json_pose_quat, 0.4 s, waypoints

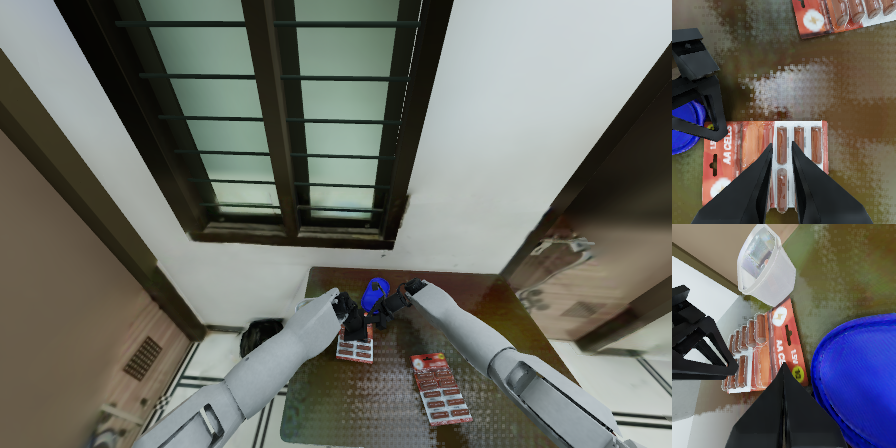R 581 -75 13, -21 81 -55, 75 -22 -62, 0. L 497 -44 38, -6 -44 -90, -99 13 0, 23. Base. Camera 152 59 804, 79 -1 -61, 0 -100 1
{"right": {"position": [0.581, -0.075, 0.013], "rotation": [0.460, -0.774, -0.419, -0.112], "gripper": 0.000}, "left": {"position": [0.497, -0.044, 0.038], "rotation": [0.171, 0.642, -0.733, 0.148], "gripper": 0.023}, "base": [0.000, 0.000, 0.000]}

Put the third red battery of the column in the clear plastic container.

{"right": {"position": [0.567, -0.083, -0.012], "rotation": [0.441, -0.788, -0.420, -0.093]}, "left": {"position": [0.498, -0.044, 0.029], "rotation": [0.170, 0.643, -0.732, 0.149], "gripper": 0.022}}
